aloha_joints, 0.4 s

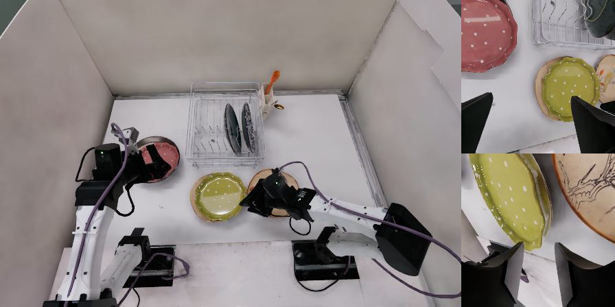R joints 50 65 27 -10 -3 79, 159 -53 80, 39 54 -75, -34 -67 -66, 38. L joints -2 47 53 -45 17 -15, 236 242 234, 73 -31 -61, -7 -92 39, 90. Camera -163 12 968, 52 -1 -86, -3 -100 -1
[-0.032, 0.821, 0.928, -0.794, 0.290, -0.269, 1.00, 0.865, 1.143, 0.466, -0.168, -0.054, 1.385, 0.42]

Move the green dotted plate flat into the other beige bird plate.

[-0.032, 0.821, 0.928, -0.794, 0.290, -0.269, 1.00, 0.876, 1.376, 0.572, -0.148, -0.049, 1.386, 0.42]
